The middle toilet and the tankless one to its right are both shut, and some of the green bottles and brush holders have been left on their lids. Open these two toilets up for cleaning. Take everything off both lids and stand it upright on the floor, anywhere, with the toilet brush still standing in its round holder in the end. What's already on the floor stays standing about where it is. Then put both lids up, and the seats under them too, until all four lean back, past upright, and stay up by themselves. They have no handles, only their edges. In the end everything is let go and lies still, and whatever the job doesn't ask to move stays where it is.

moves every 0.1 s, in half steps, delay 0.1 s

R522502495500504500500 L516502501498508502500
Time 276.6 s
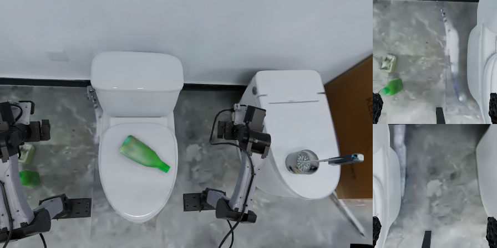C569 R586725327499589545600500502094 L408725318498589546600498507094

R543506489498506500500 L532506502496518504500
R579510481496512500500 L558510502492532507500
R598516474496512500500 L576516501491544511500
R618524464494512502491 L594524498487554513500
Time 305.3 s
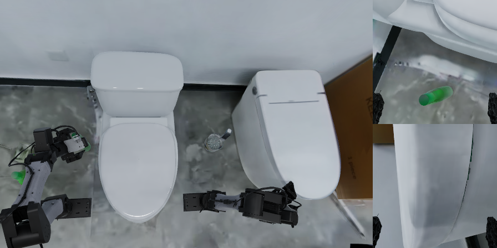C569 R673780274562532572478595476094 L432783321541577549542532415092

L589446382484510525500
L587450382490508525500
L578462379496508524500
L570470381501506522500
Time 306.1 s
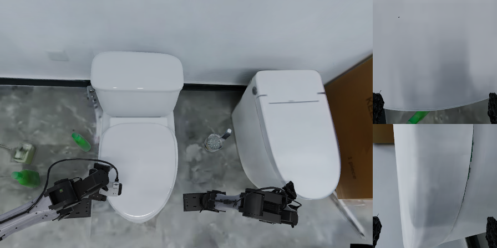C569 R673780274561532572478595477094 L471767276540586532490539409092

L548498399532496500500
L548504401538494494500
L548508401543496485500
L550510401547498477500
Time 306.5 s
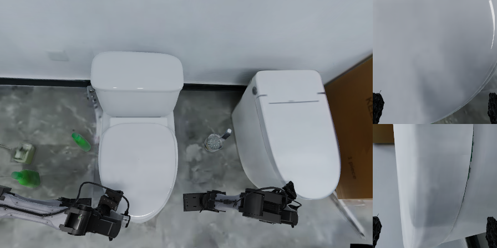C569 R673780274561532572478595477094 L479769256539585535472548417092

L546524409550498471500
L549532415552502465500
L546540439552502461500
L545538453549504459500
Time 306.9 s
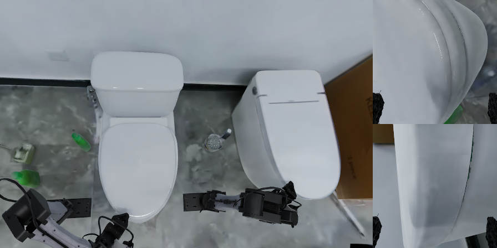C569 R673780274561532572478595477094 L486781235544572554462569439092

L540526471543506457500
L539516479539508459500
L531500488534510462500
L526492494530510466500
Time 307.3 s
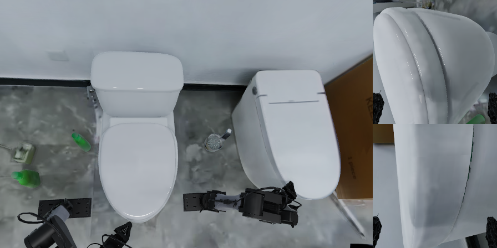C569 R673780274561532572478595477094 L489790230552554566466584458092

L520484497526512470500
L518482499526512472500
L513484511523510476500
L510488523517508479500
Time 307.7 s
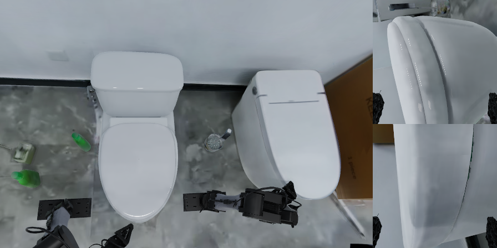C569 R673780274561532572478595477094 L491792229559542569470591470092

L506488530513506483500
L500490536511506487500
L502484528509504489500
L503478520509504487500
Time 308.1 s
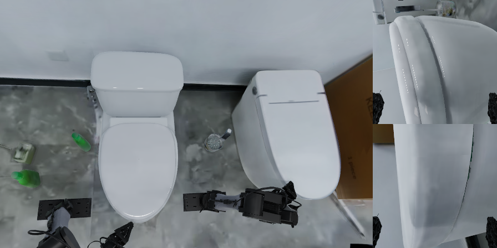C569 R673780274561532572478595477094 L491794231561538569473592473092

L507472510507504488500
L505470510507504488500
L503470510507504490500
L503470512507504490500
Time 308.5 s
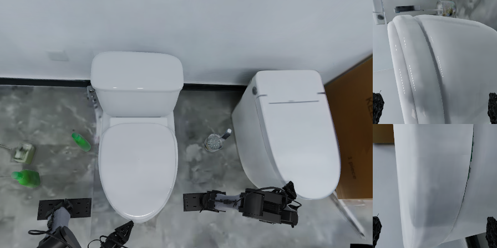C569 R673780274561532572478595477094 L492795232562538569473592473092

L503470512507504490500
L501472514509502489500
L501472514509502489500
L501472514509502489500
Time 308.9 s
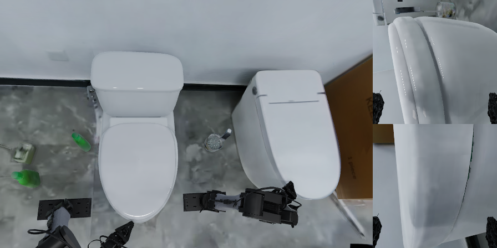C569 R673780274561532572478595476094 L492795232562538568473592473092

L501472514509502489500
L499472514509502489500
L501472514509502489500
L499472514509502489500
L499472514509502489500
L499472514509502489500
L499472514509502489500
L499472514509502489500
L499476514507502491500
L499480512506500494500
L499488508
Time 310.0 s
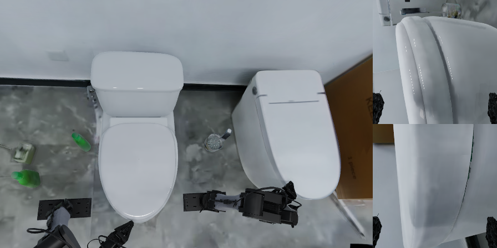C569 R673780274561532572479595476094 L492792233564535569476594475092

L498492506
L498494506
L498496504
L498496504
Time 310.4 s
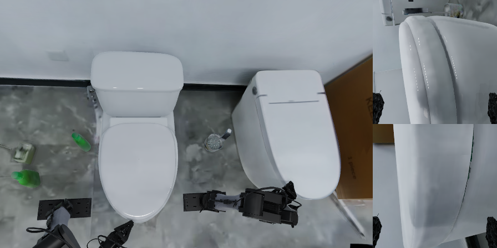C569 R673780274561532572479595476094 L492792233564534569477594475092

R509502509 L503496512
R517502517 L507496518
R523504521 L510498523
R527506520 L515498519
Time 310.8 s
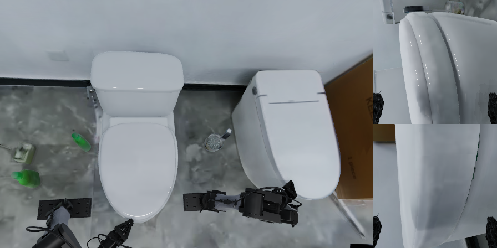C569 R673780276561531573480595476094 L492792235563533570477594476092

R531506514500506504500 L519498515
R537500512500508502500 L521498513
R539494510500508502500 L521496513502504498500
R539492508500508502500 L519494513
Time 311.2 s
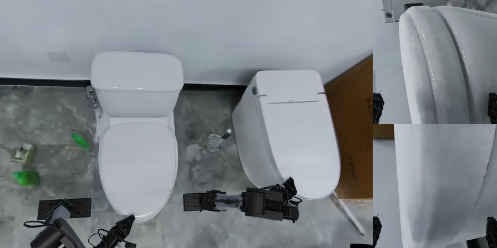C569 R675780279560531574481595476094 L493791239563534570477594476092

R534488504500508500500 L513488517506502502500
R530484502500506500500 L507484522510500503500
R528480502500506498500 L504482524512498503500
R528472502500504496500 L500480526516498503500
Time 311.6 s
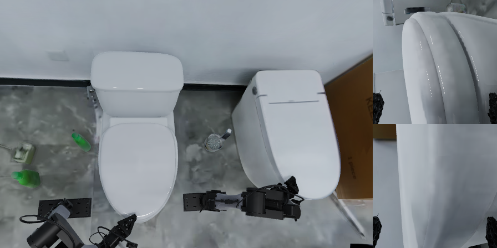C569 R676779280560531574481595476094 L495790239565534568478594475092

R530464502500504494500 L498476526516498503500
R530458504499502490500 L498472526518498503500
R532450504499502486500 L498468526518496501500
R532442504499502482500 L500464524522498501500
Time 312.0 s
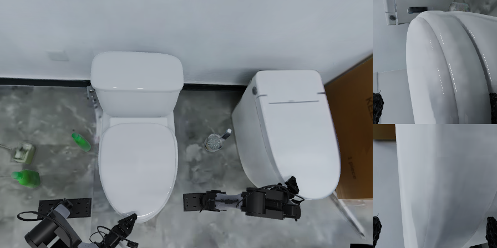C569 R676779280560531574480595476094 L495788240565533569478595475093

R534432506499500480500 L500454526524498498500
R534424506498500476500 L500444528526498498500
R534420506498500474500 L500438530528496496500
R530422506500498474500 L502432532532496496500
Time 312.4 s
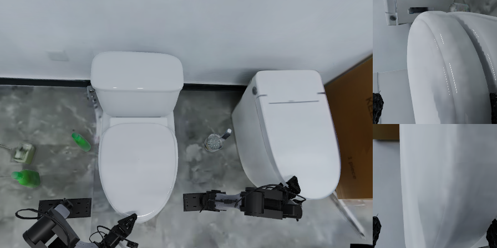C569 R677777280561531573481595476094 L495786240565533568478594475093

R533410508500498470500 L502426532536496494500
R533400508500496466500 L502414536540496491500
R533388508500496462500 L502402538542494491500
R531378508499494460500 L503396540546494491500
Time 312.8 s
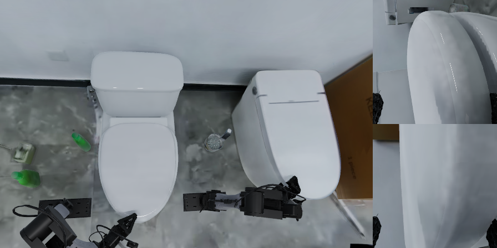C569 R677777280561531573481595476094 L495784240565534568479594473094

R531370510499494456500 L503388542546494493500
R529362510499492454500 L503380544542494493500
R529370512499492456500 L503390544544494493500
R529378512499492458500 L503404544546494495500
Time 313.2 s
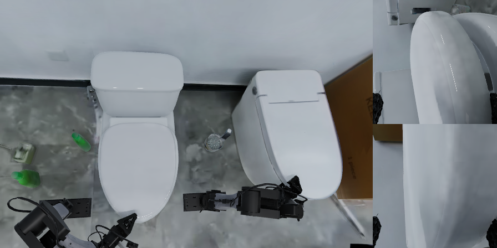C569 R677774280562530573483595475095 L495780240565535567479594472094

R529388512499492460500 L503420542546494495500
R529392512499490460500 L503424542546494493500
R529392512499490460500 L503426542546492493500
R529392512499490460500 L503426542546492493500
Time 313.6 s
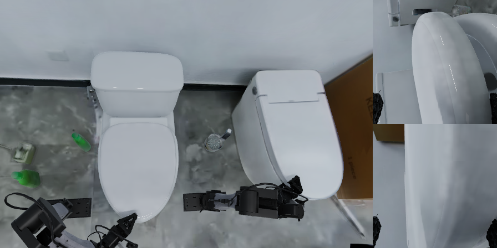C569 R677772280563529572484595475095 L496777240566535567478594473094

R529392512499490460500 L503428542544492491500
R529392512499490460500 L503428542544492491500
R529396512499490460500 L503428542544492491500
R529400512500490462500 L503428542544492491500
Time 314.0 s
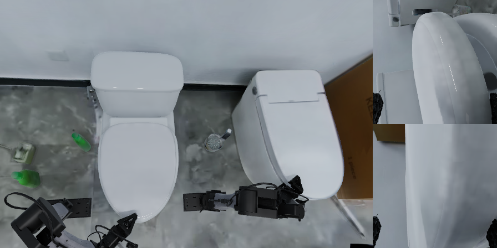C569 R677771280563529572484596475095 L496776240566535567477594473094

R529402512500490462500 L503428542544492491500
R523376515499490454500 L501408548542492493500
R519350515499490448500 L501386552540492495500
R511322519496490440500 L500362558538492496500
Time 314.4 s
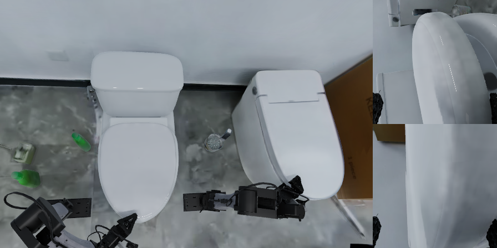C569 R677771280563529572484595475095 L496776240566535567477593473094

R507310522496488436500 L496348564538490498500
R502306528494488436500 L495336571536488496500
R498310534492488438500 L491328579534486494500
R495312540492488438500 L487324585532484492500
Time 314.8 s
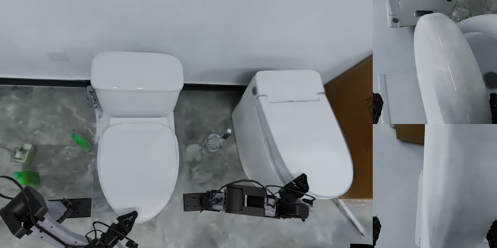C569 R676754280566520572500596473095 L496764242566541563475591467094

R491316547490488441500 L484324591529482490500
R487322553490488443500 L482326597527478488500
R484328555491488447500 L479330602525476486500
R480336559493488448500 L475332606523474482500
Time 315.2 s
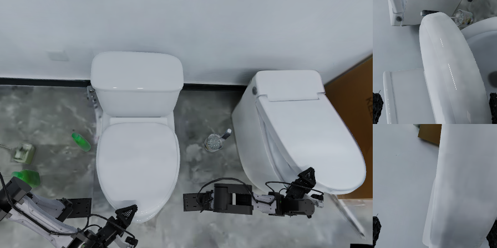C569 R675735285566511574518594470095 L495747248566545561477589460094

R478342562493488452500 L473334610523472480500
R474350566493488454500 L469338614523468478500
R472354570495490456500 L467342616521466479500
R471360576495490456500 L466346620521464479500
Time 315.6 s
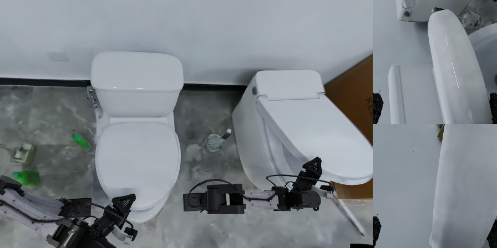C569 R673718292564503577534589468095 L494731256566545560483587453094

R471366582497488460500 L464352623519462479500
R472376588498488462500 L464356625519460479500
R472384590498488464500 L464362627519458481500
R474396596498488468500 L464372627521458483500
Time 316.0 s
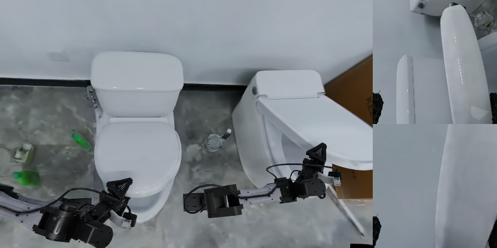C569 R671703303561495579548581467095 L492715268564543564495585448094

R477406602496486472500 L468380626521458485500
R479418610496484474500 L472384622521460487500
R483432611495484478500 L476386622519462487500
R487448613495486482500 L478392626519464485500
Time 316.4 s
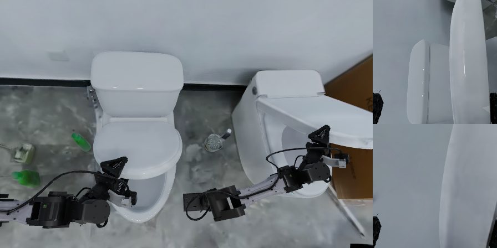C569 R668689317556488582561573469095 L489703283556541572506585447094

R491460615495488486500 L482400625519468487500
R496474617495492490500 L486408625519470487500
R500484618493494492500 L492412625519474487500
R502492620494496494500 L494420627521476487500
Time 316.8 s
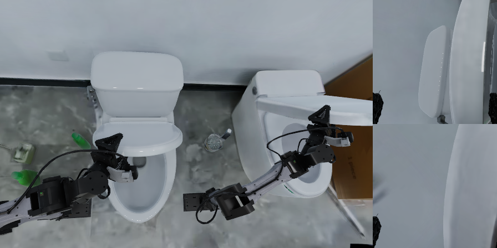C569 R666681330550484585570566471095 L486695297549539578515585449094

R502498620492500495500 L498424628519478487500
R502504622492502495500 L500432630519482489500
R504510622491504493500 L507434632519486487500
R506516622491504493500 L507444632519490487500
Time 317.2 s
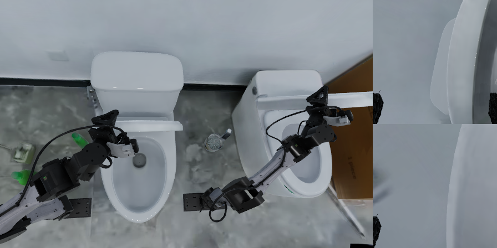C569 R664675349547480586576558472095 L483688316539535585525585453094

R506524624490506495500 L511450632519494489500
R508528624491508493500 L513458631517498489500
R506530624491510493500 L515464633517502491500
R508540626491512493500 L517472633517506491500
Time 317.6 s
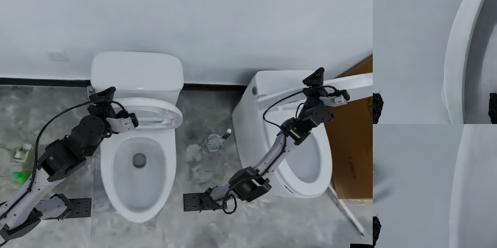C569 R663673364545478586580552472095 L481685332535532588531584456094

R512550625491512493500 L519478633517510491500
R518558621494514494500 L522484625517512491500
R522566617494514494500 L524488617517514491500
R526568596492514499500 L526482596517516491500
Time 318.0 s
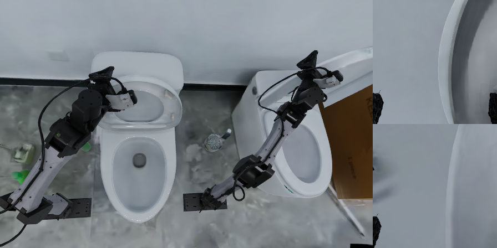C569 R660672380543473586585545471095 L479685350533531589534584458093

R527568578492514503500 L527470576519516491500
R529560550492514507500 L529456550521514491500
R532552530492514507500 L528450532523514490500
R533546520495514508500 L529448520523514490500
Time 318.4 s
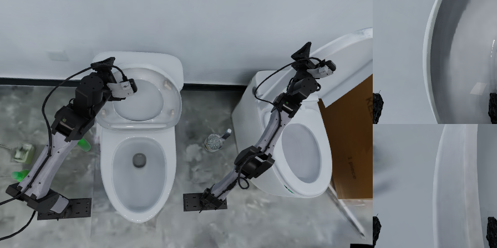C569 R659675392542472586587541471095 L478690361533533588534583456093

R533546518495514508500 L527448518521514491500
R533546518495514508500 L527450518521514491500
R531548520493512509500 L527450518521512491500
R531548520493512509500 L527450518521512491500
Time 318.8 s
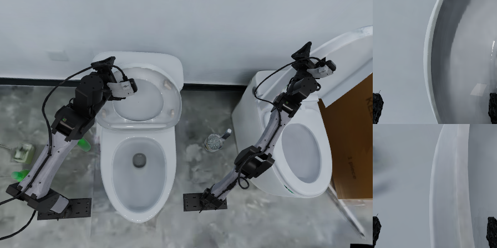C569 R659675392543471586586541470095 L478690361534532588534583456093

R531548520493512509500 L527450518521512491500
R531552520493512509500 L527450518521512491500
R531554522493512510500 L527450518521512491500
R531554522493512510500 L527450518521512491500
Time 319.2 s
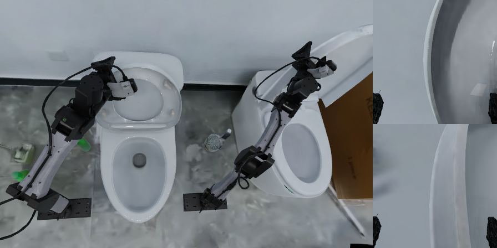C569 R659674392543471585587540470095 L478690361534532588534584457093

R531554522493512510500 L523454517519510491500
R531554522493510510500 L517460513517508491500
R531554522493510510500 L511466509514506493500
R527550520493510509500 L507470508512504493500
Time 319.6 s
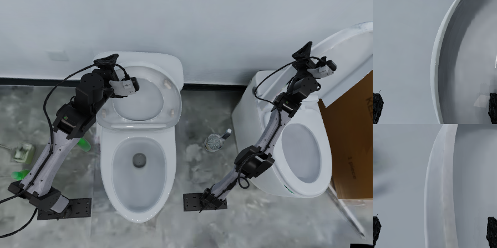C569 R660675392544471585586541469095 L481687363538528588533585459093

R523540515495508508500 L504474506510502493500
R521534511495508508500 L504476506510502493500
R519534511494508506500 L504478506510500493500
R519534511494508506500 L504478506510500495500
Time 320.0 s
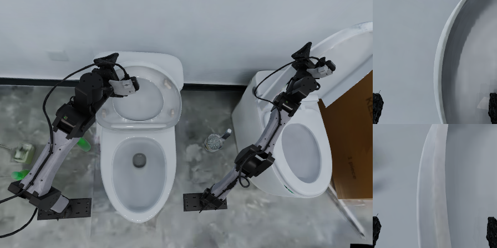C569 R661677393545472585586541468095 L481686363539527588534585459093

R519534511494508506500 L504480506510500495500
R519534511494508506500 L504480506508500495500
R519534511494508506500 L504482506508500495500
R517532513494506506500 L504482506508500495500
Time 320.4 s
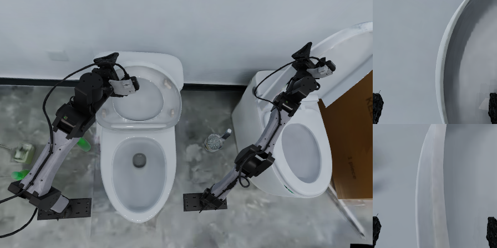C569 R661677393546472584585541467095 L481686363539526588534585460093

R513530511494504506500 L502482504508500495500
R507518508 L502482504508500495500
R502506502 L504482506508500495500
R502506502 L504482506508500495500
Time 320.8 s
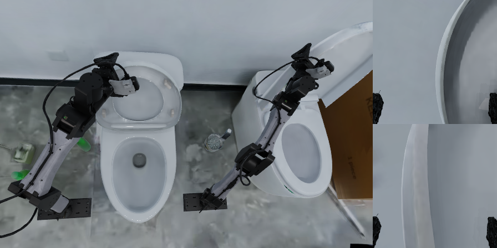C569 R663680394548474584584542465095 L481686363539526588534585460093

R502506502 L504482506508500495500
R491512487 L497482486508500495500
R482516469 L490482469508500495500
R471524448 L478486441506500496500
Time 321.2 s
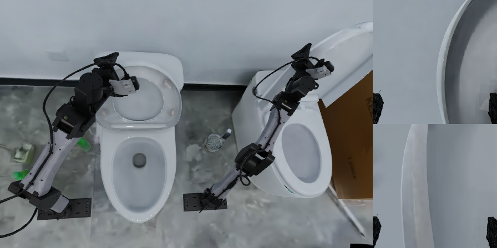C569 R663681394549475584583543464095 L481686363539526588534585460093

R457512429 L465482418506500496500
R442480402510498497500 L451468399510500493500
R430450380520498493500 L441462394512500493500
R441448364520500507500 L437472396510500493500
